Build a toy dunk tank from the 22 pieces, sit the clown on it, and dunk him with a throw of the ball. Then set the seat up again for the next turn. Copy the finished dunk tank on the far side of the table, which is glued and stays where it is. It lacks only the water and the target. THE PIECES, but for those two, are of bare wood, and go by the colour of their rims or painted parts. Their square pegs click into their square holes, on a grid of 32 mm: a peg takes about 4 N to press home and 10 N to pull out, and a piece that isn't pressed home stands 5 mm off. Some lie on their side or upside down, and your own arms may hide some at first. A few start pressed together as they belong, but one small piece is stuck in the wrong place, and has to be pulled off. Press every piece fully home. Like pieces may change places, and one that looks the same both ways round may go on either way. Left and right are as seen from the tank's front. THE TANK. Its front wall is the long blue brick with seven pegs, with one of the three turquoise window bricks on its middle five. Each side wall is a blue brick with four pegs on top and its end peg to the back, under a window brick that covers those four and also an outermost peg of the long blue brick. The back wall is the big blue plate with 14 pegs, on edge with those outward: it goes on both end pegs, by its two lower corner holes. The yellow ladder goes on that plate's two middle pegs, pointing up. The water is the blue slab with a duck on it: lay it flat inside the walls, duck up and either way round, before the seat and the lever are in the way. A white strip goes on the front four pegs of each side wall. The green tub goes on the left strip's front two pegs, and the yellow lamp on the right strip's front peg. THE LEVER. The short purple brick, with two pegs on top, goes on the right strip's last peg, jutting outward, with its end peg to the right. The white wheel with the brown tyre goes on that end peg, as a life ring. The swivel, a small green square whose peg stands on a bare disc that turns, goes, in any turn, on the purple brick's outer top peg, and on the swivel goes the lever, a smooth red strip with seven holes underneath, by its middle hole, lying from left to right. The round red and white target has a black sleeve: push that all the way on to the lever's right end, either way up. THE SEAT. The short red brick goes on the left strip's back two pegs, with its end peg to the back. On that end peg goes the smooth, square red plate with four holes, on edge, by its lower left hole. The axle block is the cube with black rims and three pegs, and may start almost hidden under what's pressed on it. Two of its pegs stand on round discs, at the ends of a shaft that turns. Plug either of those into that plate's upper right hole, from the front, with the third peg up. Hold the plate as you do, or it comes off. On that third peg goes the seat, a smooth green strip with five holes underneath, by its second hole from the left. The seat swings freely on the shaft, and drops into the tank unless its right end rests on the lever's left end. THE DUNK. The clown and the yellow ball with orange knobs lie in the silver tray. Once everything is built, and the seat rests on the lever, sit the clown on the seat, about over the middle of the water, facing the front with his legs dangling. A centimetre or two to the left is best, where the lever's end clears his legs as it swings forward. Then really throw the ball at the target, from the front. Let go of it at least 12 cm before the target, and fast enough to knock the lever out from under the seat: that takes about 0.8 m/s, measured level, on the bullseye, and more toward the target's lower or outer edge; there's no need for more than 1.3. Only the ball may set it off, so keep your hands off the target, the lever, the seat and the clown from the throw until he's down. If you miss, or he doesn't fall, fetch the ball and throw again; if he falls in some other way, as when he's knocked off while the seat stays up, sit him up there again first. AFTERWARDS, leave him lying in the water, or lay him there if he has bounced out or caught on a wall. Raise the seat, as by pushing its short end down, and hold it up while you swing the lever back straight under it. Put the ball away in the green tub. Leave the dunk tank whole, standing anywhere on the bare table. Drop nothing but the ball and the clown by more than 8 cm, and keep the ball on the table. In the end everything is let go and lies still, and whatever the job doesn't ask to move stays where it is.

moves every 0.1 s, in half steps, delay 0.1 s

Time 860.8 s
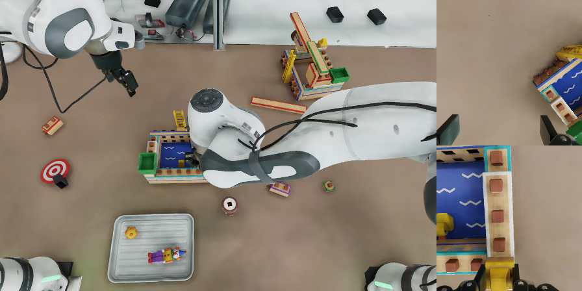C563 R494704330499600498600502501031e588579282 L428668381500600500580499440088e379560279

R500506496
R500506496
R500506496
R500506496
R500506496
R502506496
